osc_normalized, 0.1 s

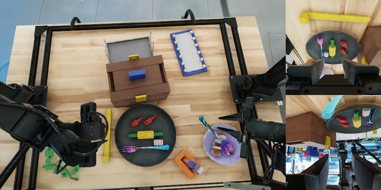R -152 -265 177, 27 82 -50, -95 31 0, 29. L -164 127 160, 0 -54 -84, 100 3 -2, 39. Camera -201 -3 748, 27 -1 -96, -5 -100 0

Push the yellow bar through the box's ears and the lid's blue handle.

[0.000, 0.000, 0.000, 0.000, 0.000, 0.000, 0.26, -0.106, 0.051, -0.094, -0.013, -0.003, -0.007, -0.01]
